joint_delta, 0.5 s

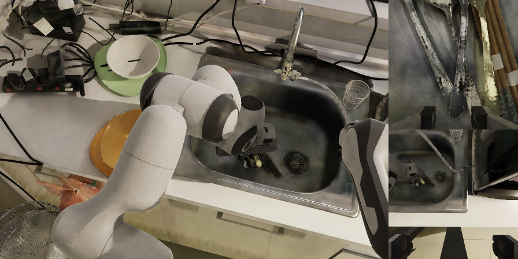R joints 0 -43 0 -156 1 117 45, 330 -249 539, 7 1 -100, -1 -100 -2, 78. L joints -11 61 -10 -108 8 161 0, 487 29 37, -16 -6 -99, 35 -94 1, 33. Camera -144 44 1415, 44 11 -89, 25 -97 0

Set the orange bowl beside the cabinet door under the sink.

R500500500500500500500501 L524350476370492476496501
